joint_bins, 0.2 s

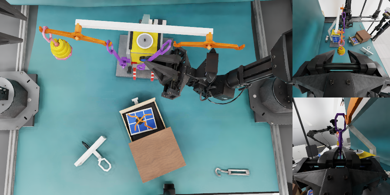R joints -2 23 49 15 -97 8, 67 -19 201, 28 87 41, 96 -21 -20, 8. L joints 90 -46 43 120 -95 -92, 114 290 308, -6 -86 -51, -100 6 2, 49. Camera -150 0 778, 20 -1 -98, -2 -100 0

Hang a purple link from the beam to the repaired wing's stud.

125 128 128 125 129 129 0 128 128 128 128 128 128 202
